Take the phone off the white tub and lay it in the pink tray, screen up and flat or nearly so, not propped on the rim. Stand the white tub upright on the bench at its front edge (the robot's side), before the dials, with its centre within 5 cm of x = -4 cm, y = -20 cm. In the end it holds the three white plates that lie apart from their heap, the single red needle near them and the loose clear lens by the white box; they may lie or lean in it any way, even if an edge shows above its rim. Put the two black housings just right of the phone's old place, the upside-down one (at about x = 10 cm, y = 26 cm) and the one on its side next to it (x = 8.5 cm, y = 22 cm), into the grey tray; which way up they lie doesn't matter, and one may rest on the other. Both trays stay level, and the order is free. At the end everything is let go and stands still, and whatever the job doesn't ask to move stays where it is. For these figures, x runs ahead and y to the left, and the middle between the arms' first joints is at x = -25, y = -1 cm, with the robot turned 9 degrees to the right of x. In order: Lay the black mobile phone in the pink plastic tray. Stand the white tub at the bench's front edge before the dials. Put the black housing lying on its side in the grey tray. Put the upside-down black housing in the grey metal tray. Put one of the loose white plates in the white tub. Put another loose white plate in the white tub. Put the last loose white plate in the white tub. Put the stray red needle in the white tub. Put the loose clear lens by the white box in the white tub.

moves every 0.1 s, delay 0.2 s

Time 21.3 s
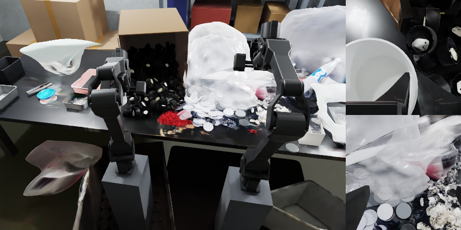C540 R579614451513566574599498484086 L443653459493588548600507501004

L575502487500525500500
L575502480500525500500
L572502473500525500500
L568502466500524500500
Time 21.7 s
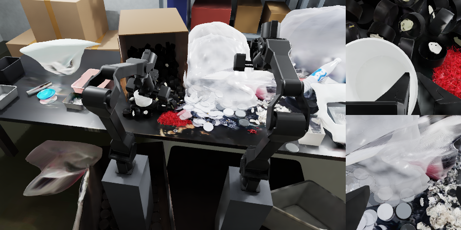C540 R579614451513566574599498484086 L476654456511588546593507464004

L563503461500524500500
L557503458500523500500
L549502456500521500500
L542502456500519500500
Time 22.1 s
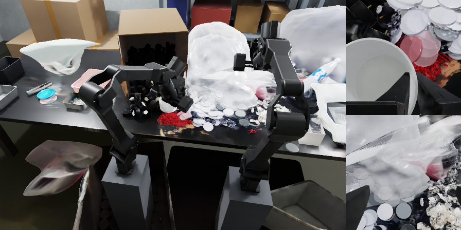C540 R579614451513566574599498484086 L500655444525588541578507438004

L534502459500517500500
L527502464500515500500
L521501470500512500500
L514501477500508500500
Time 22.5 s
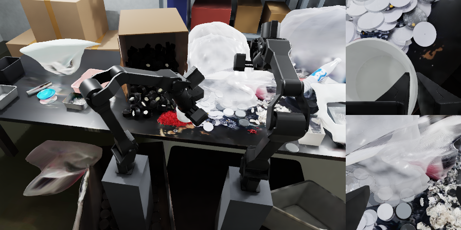C540 R579614451513566574599498484086 L519656425536588532556507417004

L507501486500505500500
L503500495
hold
hold
